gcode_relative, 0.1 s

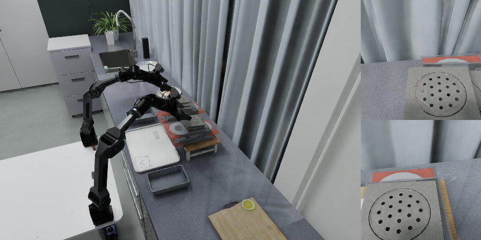R 493 -134 288, 86 -7 -51, -7 -100 2, 104. L 513 169 295, 86 -2 -50, -3 -100 -1, 104. Camera 84 -1063 977, 31 75 -59, 92 -38 0

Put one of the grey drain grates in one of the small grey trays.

T1 G91 G1 X3.1 Y3.3 Z-7.7 A0.1 B0.3 C0.0 S104.2
